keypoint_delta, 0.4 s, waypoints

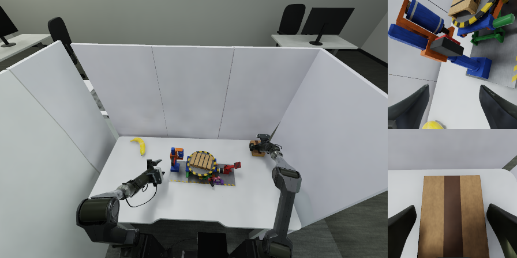R 454 907 671, 2 78 63, 100 0 -3, 99. L -190 800 451, 44 45 77, 19 80 -58, 69. Camera 944, 0 73 68, 100 0 0

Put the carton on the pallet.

R500508500531503495469503497 L500500500501503498499496503
